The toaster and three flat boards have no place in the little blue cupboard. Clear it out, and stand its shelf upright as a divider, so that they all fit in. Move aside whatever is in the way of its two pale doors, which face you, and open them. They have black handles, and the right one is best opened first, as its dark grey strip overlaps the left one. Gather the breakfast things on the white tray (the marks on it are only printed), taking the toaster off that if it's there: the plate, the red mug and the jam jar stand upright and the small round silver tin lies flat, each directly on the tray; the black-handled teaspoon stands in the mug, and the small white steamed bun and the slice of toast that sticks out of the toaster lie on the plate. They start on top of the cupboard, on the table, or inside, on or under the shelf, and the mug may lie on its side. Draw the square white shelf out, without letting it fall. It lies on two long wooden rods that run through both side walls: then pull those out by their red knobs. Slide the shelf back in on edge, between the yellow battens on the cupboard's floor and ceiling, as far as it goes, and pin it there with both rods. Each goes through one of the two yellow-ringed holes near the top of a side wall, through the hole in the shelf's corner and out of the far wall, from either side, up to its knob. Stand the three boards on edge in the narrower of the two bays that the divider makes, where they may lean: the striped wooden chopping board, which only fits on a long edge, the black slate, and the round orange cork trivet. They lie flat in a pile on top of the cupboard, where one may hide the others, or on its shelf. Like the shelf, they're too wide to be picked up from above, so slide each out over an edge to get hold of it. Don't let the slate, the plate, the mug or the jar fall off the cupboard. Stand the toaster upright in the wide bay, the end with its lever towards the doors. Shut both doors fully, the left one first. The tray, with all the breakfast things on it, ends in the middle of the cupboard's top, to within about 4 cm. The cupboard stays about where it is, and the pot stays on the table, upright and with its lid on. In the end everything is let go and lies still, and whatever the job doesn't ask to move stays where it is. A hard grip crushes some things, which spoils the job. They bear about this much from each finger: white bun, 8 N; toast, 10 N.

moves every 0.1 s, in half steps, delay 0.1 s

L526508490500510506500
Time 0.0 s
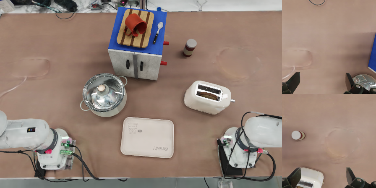C570 R645629401503600507600498498086e639590281 L372643421501600504600499504085e375596301

L554516479500520510500
L574520471500530514500
L582520463502536518500
L581518457504538520500
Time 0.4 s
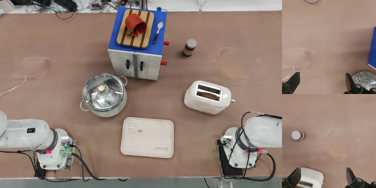C570 R645629401503600507600498498085e639590281 L382646419498600502600502494085e376595300

L575514453504538520500
L571514451504538520500
L569516451504538520500
L569518453504538520500
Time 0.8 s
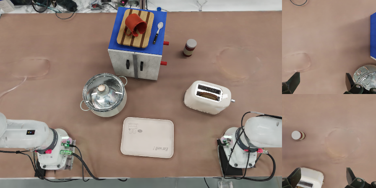C570 R645629401503600507600498498085e639590281 L396650414490599502597510476085e379594296

L569520451502536518500
L569522449502536518500
L567522449502536518500
L544514461502530514500
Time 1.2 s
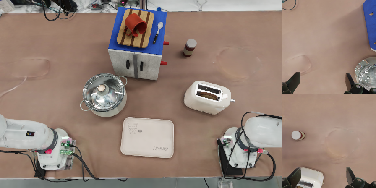C570 R645629401503600507600498498085e639590281 L409654407483599503590517460085e382593293

L542516458502528514500
L545518457500528514500
L553522453498532514500
L544516459500526512500
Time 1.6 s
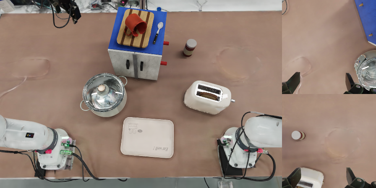C570 R645629401503600507600498498085e639590281 L418658401478598503583520449085e384593291

L545518457498526512500
L543520452498526512500
L549524447496528514500
L537518454496524512500
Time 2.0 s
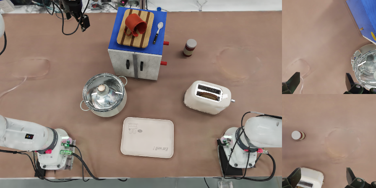C570 R645629401503600507600498498085e639590281 L427663395475597503576522439085e385593290

L539520450496524512500
L539524448494524512500
L543528442490526514500
L533522452492522512500
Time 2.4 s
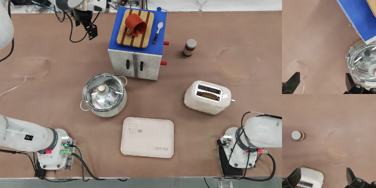C570 R645629401503600507600498498085e639590281 L435668387471596502569522431085e387593289

L537524452492522512500
L541528452490522512500
L549534449488524514500
L540528458490520512500
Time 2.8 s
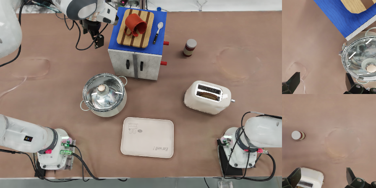C570 R645629401503600507600498498085e639590281 L443672379468595500561521423085e389593289

L544530459490522512500
L544530459490522512500
L551534453488524514500
L540526460490520512500
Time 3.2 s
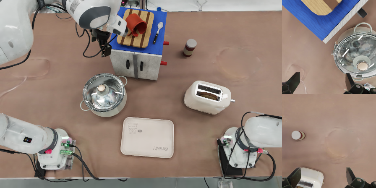C570 R645629401503600507600498498085e639590281 L451678371464593498552519417085e391594291

L544528461490522512500
L548526461490522512500
L557528455488524512500
L548522465490520510500
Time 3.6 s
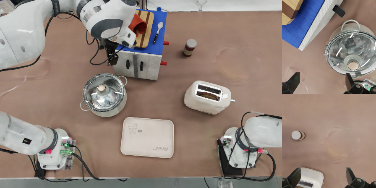C570 R645629401503600507600498498085e639590281 L458683363460592497543516411085e394595293

L552524467490520510500
L554526465490522512500
L560530459488524512500
L552524467490520510500
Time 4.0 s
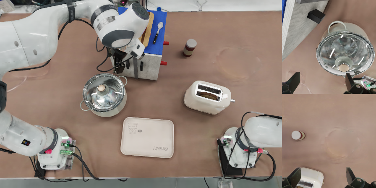C570 R645629401503600507600498498085e639590281 L466688356456590497534513407085e399597297

L552530467490520510500
L550534467490522512500
L552540461490524514500
L546532469492520512500
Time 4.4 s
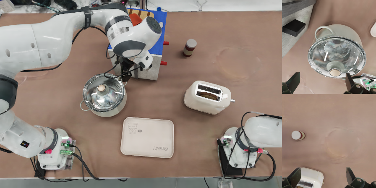C570 R645629401503600507600498498085e639590281 L473695349452588497523509403085e404601301

L544540467492522512500
L542546468494524512500
L542554462494526512500
L536544470494522510500
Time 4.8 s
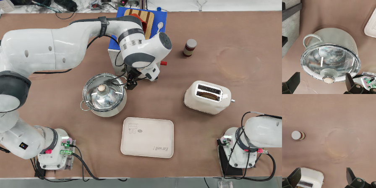C570 R645629401503600507600498498085e639590281 L478703342448585499512507401085e410605304

L534550470494524510500
L532556472496526510500
L534564470496530510500
L530554476496526508500
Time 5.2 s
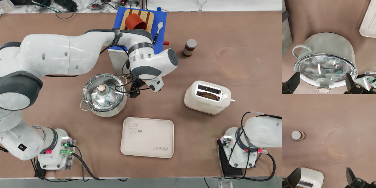C570 R645629401503600507600498498085e639590281 L482712336443582503501505400085e416609307

L532562474496526508500
L532566476496528506500
L532576474496532508500
L528562478498526506500
